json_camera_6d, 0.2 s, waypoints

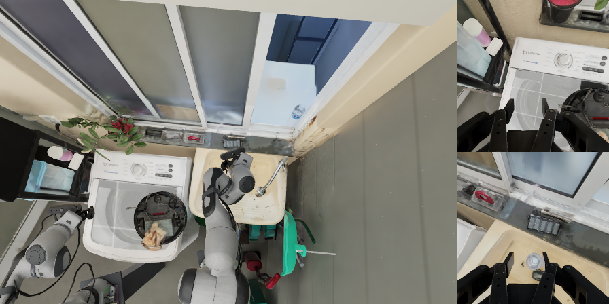R 16 38 1303, -16 -27 95, 95 -31 7, 53. L -685 273 1178, -6 -24 97, 100 -9 4, 52. Camera 1496, 0 -23 -97
{"right": {"position": [0.016, 0.038, 1.303], "rotation": [-0.279, -0.911, -0.303, 0.947, -0.314, 0.072], "gripper": 0.053}, "left": {"position": [-0.685, 0.273, 1.178], "rotation": [-0.074, -0.966, -0.246, 0.995, -0.088, 0.043], "gripper": 0.052}}

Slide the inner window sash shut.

{"right": {"position": [0.000, -0.012, 1.237], "rotation": [-0.193, -0.934, -0.300, 0.975, -0.217, 0.046], "gripper": 0.045}, "left": {"position": [-0.630, 0.239, 1.216], "rotation": [-0.061, -0.969, -0.238, 0.998, -0.066, 0.015], "gripper": 0.046}}
